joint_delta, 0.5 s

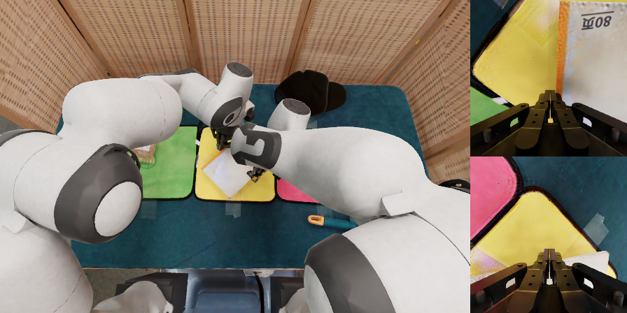R joints 22 15 -5 -139 28 139 84, 403 -84 58, -27 22 -94, -65 67 35, 1. L joints -3 35 -22 -107 20 122 -38, 517 41 52, -24 19 -95, -69 -72 3, 1. Camera 165 -23 882, 35 1 -94, 4 -100 0

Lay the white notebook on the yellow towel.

R491546519538547532456499 L476554513549507475485499
